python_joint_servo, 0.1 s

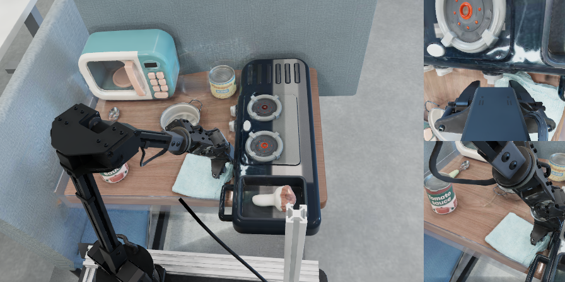R joints -31 10 42 33 16 33, 281 -136 34, 40 -8 -91, -91 4 -40, 39. Camera -205 -248 744, 59 15 -79, 8 -99 -13
arm.servo_j([-0.536, 0.178, 0.740, 0.568, 0.285, 0.580])
arm.gripper.move(0.039)

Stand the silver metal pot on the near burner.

arm.servo_j([-0.451, 0.114, 0.696, 0.238, 0.449, 0.950])
